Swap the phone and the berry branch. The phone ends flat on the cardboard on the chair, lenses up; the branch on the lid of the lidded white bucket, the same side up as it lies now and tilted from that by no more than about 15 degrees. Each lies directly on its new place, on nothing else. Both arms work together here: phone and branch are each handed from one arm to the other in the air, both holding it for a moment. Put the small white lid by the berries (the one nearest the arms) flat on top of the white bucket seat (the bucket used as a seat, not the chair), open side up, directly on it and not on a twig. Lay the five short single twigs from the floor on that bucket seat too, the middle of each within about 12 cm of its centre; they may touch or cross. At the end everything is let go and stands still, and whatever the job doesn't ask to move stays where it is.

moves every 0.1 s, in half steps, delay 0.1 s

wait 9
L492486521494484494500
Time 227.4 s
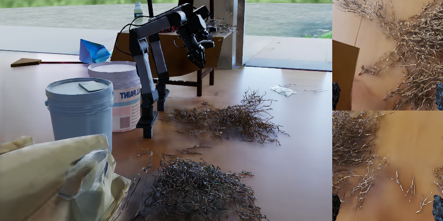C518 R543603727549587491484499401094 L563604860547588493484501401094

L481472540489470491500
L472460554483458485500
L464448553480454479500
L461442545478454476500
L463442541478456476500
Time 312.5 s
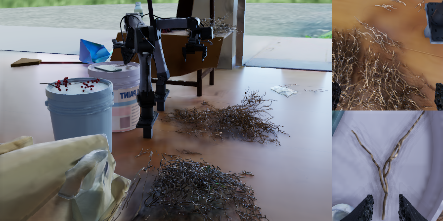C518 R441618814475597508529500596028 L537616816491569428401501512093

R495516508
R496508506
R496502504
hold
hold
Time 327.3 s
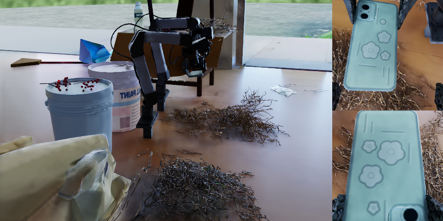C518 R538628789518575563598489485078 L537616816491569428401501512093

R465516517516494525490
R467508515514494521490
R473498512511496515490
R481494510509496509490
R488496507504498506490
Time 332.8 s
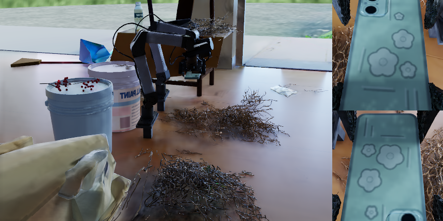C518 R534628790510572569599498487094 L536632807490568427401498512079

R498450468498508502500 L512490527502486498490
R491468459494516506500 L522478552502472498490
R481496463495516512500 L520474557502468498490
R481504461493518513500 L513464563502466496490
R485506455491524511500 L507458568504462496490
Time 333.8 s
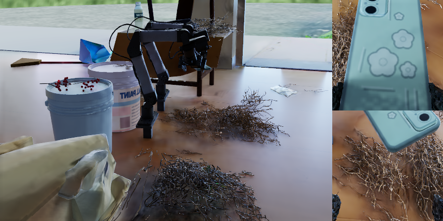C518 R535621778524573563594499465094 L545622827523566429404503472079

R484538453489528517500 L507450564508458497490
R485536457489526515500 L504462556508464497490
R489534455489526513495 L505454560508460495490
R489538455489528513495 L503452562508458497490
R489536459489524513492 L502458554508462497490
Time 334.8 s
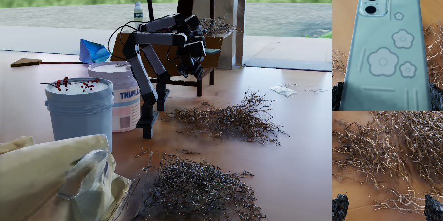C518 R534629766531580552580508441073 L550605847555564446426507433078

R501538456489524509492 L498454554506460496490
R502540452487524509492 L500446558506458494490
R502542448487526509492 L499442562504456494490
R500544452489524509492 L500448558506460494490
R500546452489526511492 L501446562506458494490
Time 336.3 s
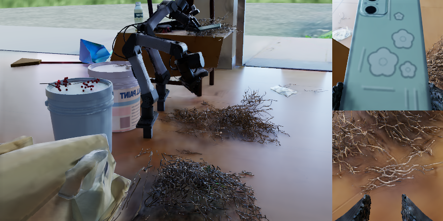C518 R536643746537587531548510413030 L551579880584553494488508401078

R496550448491526513500 L482466578508456497490
R494552444491526515500 L474464580510454497490
R496554442491528515500 L468464585510450497490
R494552446491524515500 L470466577512454497490
R492556444491526515500 L464466579512452499490
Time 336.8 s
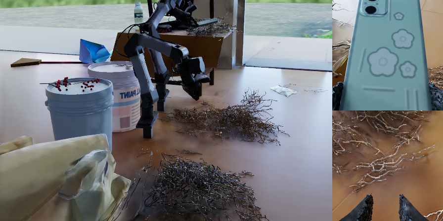C518 R536649738537590524535511407029 L547574893584552514512508401078

R492558442489528515500 L458464585514450499490
R490552447491524513500 L460466579514454499490
R490556445491526515500 L454468580514452501490
R489558439489528515500 L448468582514450501490
R488556447491526515500 L452468574514454501490
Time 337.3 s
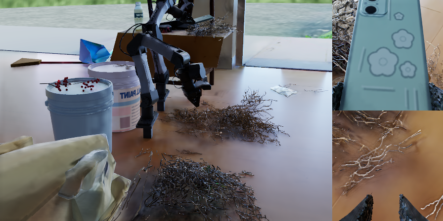C518 R536656729535592518521511403029 L540571905579551534535509407078

R486560443491526515500 L444470577512450501490
R485560439491528513500 L440470579512448503490
R486556445491526513500 L445470570514452503490
R484558443491526515500 L437474573512450503490
R485560439489528515500 L432474577512448503490
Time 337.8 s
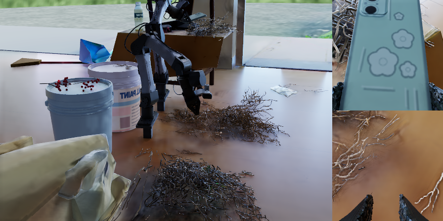C518 R536662722534593513509510401029 L533570914570553549553508415078

R484556445491526513500 L437472571512452503490
R480558443489528513500 L436476575512450503490
R479558439489528513500 L432478579510446503490
R480554445491526513500 L435476573512450503490
R478558444491526513500 L438484583508450503490
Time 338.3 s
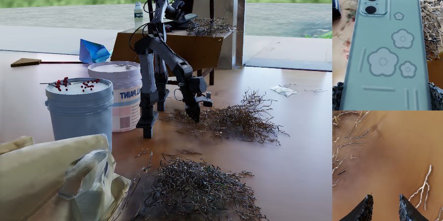C518 R536669713531595506494508401029 L523572924556557561571505430078

R476560444491528513500 L441490591508448503490
R476556450491526513500 L448486586510452503490
R474558450491526513500 L459496589508454501490
R474558450491526513500 L469508593504454502490
R474560448491526513500 L477518596502456502490
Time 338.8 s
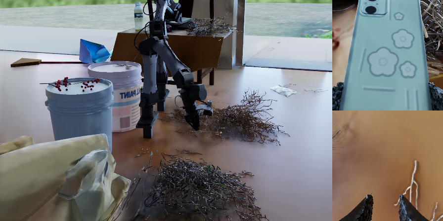C518 R535676705530595500480506402029 L518577935543563565583499445078

R473550462493520513500 L478512582504462504490
R476546470493516511500 L489512569508470503490
R478544476493514511500 L494504557512474503490
R476548478493514511500 L500502552512476503490
R475546482495512512500 L500498550514478505490
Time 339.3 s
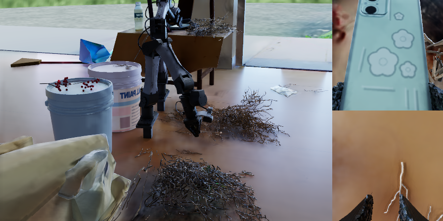C518 R535682700528596497473505404029 L519586943537569562589494455078

R475542482495512510500 L498494552516478505490
R475536482495510510500 L494494551516480505490
R475534484495510510500 L494492549516480505490
R473534488495510510500 L494490547516482505490
R473534488495510512500 L495490544517482507490
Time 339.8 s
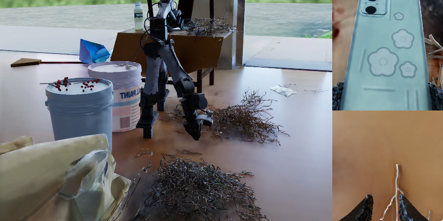C518 R535685698528596495470504405029 L521590945535571561590492458078

R471536490495510512500 L495490544517482507490
R471534490497508512500 L493486543517484507490
R471530492497508512500 L489482541519484507490
R471526494497506510500 L487480539521484506490
R473524494497506510500 L487476535521484506490
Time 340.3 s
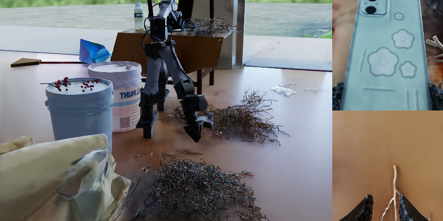C518 R535686697528596495469504405029 L522592947534573560591491459078

R473524494497506510500 L487476535521486506490
R472524496497506512500 L486472533521486506490
R476522498497506510500 L488474531520488504490
R484514497497504508500 L488478525516488505490
R492506497 L489482519512492503490
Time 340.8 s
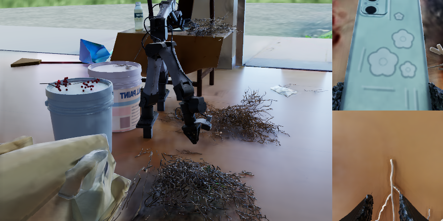C518 R532689697524597493467502406029 L522591949531570564592494462078

L491486511510494503490
L492490505506496502490
L496494500
L500494496
L500496494
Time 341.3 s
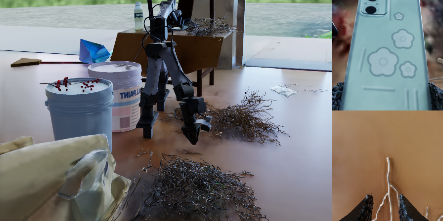C518 R532689696523597492466500406029 L520590952528568568593497465078

L500496494
L502496494
L502496494
L500496494
L500496496
L500498496
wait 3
R512526495 L500510498
R523552488502502500500 L500518498496500502490
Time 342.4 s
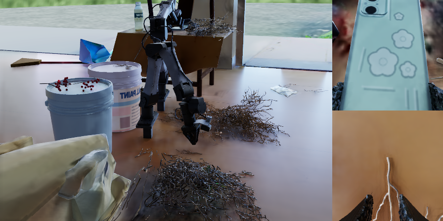C518 R532692696522597493466501406029 L520589951528568568593497465078

R523558486 L500526498
R525542484 L500530502
R528516478491500491500 L502530504
R529508480489498491500 L502522506
R521508486493498492500 L503510510
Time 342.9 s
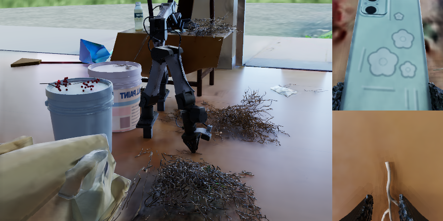C518 R533700695521598494464502407029 L520595950527570566593497465078

R515508493496498494500 L503504510506500498490
R514508497 L503506510
R510508497 L503508508
R510510499 L501508508
R508510501 L501508508
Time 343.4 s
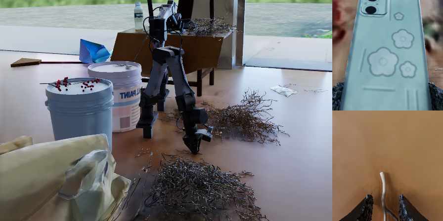C518 R534701694522597492464501407029 L520595950528568567593497464078

R508508501 L501508508
R508506501 L501508508
R506506502500498500495 L501508508500500500517
R506506504500498500495 L500508506500500500517
R506506504500498500492 L500508504498500502515
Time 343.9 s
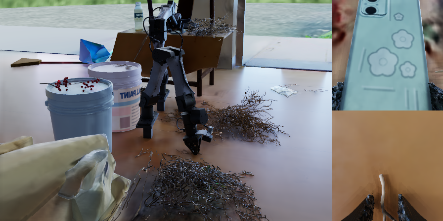C518 R534702694523597492464501407024 L520594951528566569593497464093

R504504504500498500492 L498516496494500502500
R504504504500498500492 L498518494492500503500
R502504504500498500492 L498518494492500503500
R502504504500498500493 L498516494492500503500
R502504504500498502495 L498514494492500503500
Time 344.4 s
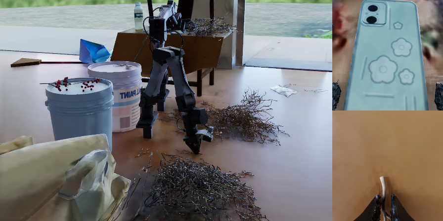C518 R535702694524597492464501407008 L521594951529566570593497464094

R502504504500498502495 L498514494492500503500
R500504504500500502495 L498514494494500502500
R498504502 L498510496
R498504502 L500508498
L500506500
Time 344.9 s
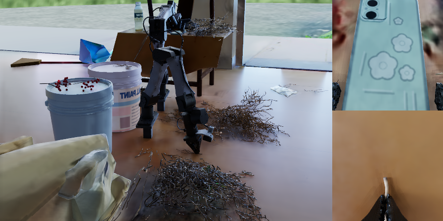C518 R535702694524597492464501407005 L520595951528567569593497464094

R498484502500500502506 L498494494
R498464502 L495484490
R498440502 L490458477
R500414500 L485432467
R508398493 L485410463
R513396489496498494500 L483410459
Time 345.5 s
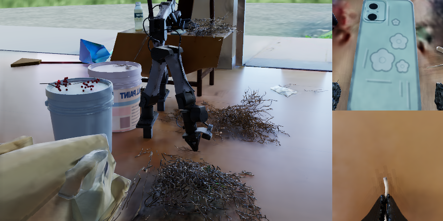C518 R533696695522597493464501407005 L519586947528567569593497465094

R511422491 L486448469
R504446498 L490484481492502503500
R504462500 L495510490490502503500
R508464495 L500506500494502500500
R510456501498498496500 L500496502
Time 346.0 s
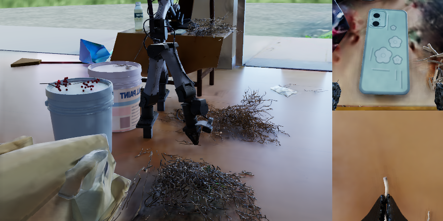C518 R533690696521598494464502407005 L517581943527569567594497465094

R511450507498496496500 L500488504
R513450511500496496500 L502488504
R511458511 L504490504
R507464512500496496500 L504496502
R507466512500498496500 L504496502
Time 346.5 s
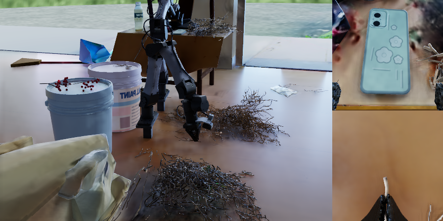C518 R534687698521598495466502406005 L517580943528569567594497465094

R507466512500498496500 L502498502
R505468514
R503472510
R502474506
R502478504
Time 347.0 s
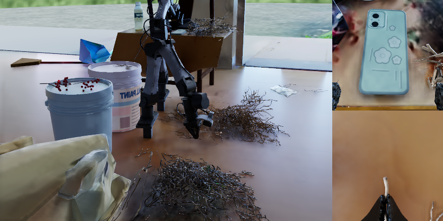C518 R534684700521598495468502405005 L517580943528569567593497464094

R502480502
R502480502
R504480502
R504484502
R504490502
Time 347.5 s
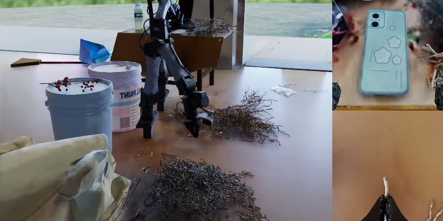C518 R534682700522597494467502406005 L517580943528569567593497464094

R502496500
hold
R504498498
R504498498
R504498498
R504498498
R504498498
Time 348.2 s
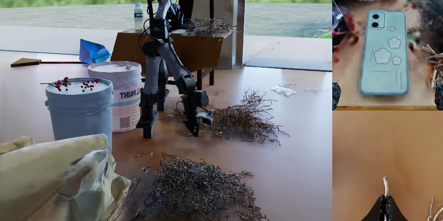C518 R534682700522598495467502406005 L517580943528568567593497464094

R504498498
R504498498
R504498498
R504498498
R504498498
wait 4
R495476542506492502500
R488452583510486505500
R484442606512482505500
R472452610515484509500
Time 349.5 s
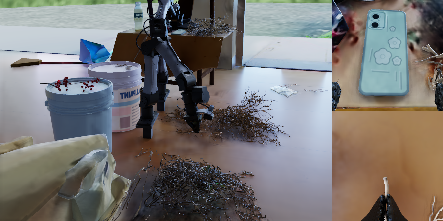C518 R537672709526596496475503403005 L517580943528568567593497464094

R458472606519490515500
R454496586517494517500
R450496586517494517500
R449494588515492517500
R449486598515490517500
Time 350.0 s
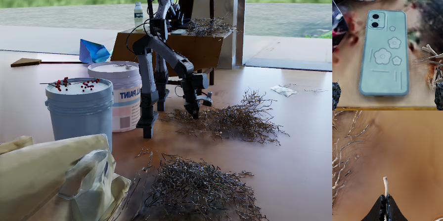C518 R534664723525597503483507402005 L517580943528568567593497464094

R454492580515492515500
R450494578515494515500
R446492580515494517500
R447484592515490515500
R450492574513492515500
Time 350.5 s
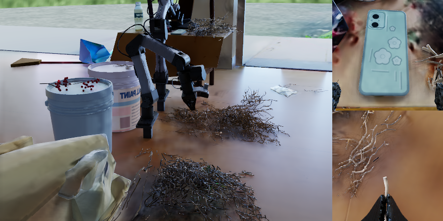C518 R531658738524597510492512401005 L517580943528568567593497464094

R444480585513492515500
R441464599515488515500
R437442617517482515500
R437424617519484513500
R434418609519486515500
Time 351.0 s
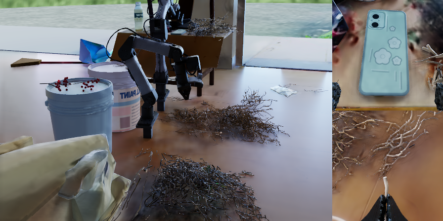C518 R523646759522595521507520402005 L517580943528568567593497464094

R428418604519488519500
R421418596518490521500
R419416592518490521500
R414414587518490521500
R412414581516490523500
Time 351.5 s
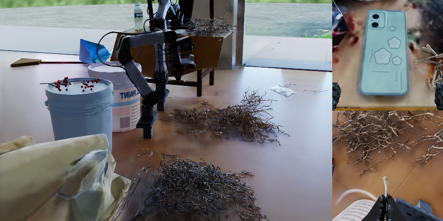C518 R513628778516593534521531407005 L517580943528568567593497464094

R410418577516488523500
R409422575516486523500
R409430575516484523500
R410434577516482521500
R421450574515484517500
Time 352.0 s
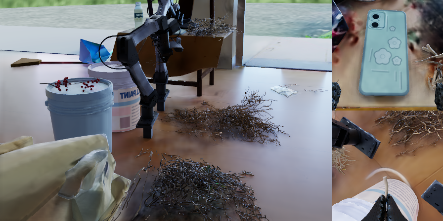C518 R494608795503586551537546419005 L517580943528568567593497464094

R437464569515486513500
R451474570517490509500
R477478560514496505500
R477476570520494500500
R474476580526492498500
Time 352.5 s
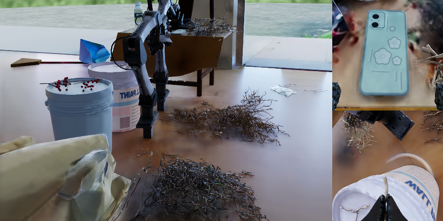C518 R480601805489581558543556430005 L517580943528568567593497464094

R465476589530486496500
R463482593532488494500
R463490593530490494500
R457492594532490494500
R480490576525498492500
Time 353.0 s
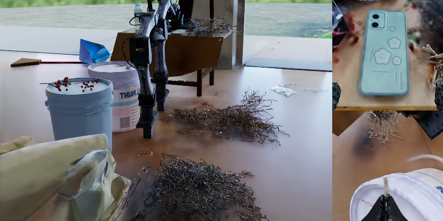C518 R469598816479572567552566446005 L517580943528568567593497464094

R473490572525498492500
R463492573523498492500
R444498579523492492500
R461502571519498492500
R459508567513498491500
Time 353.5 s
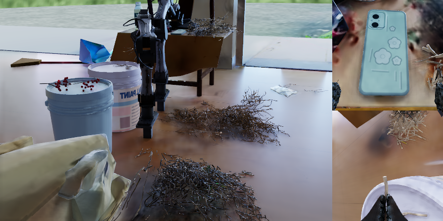C518 R457596823473564572558570460005 L517580943528568567593497464094

R451512564507498489500
R433514561503492488500
R450508556503496488500
R451500546501496484500
R445498536496494478500
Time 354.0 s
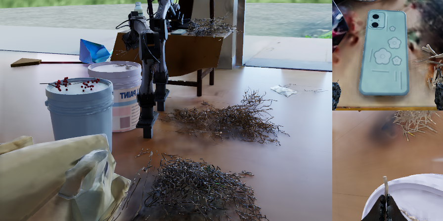C518 R445600829469568567566566463005 L517580943528568567593497464094

R446504528492494479500
R449528514480494471500
R456544501473494464500
R455548489469492456500
R462556481466490452500
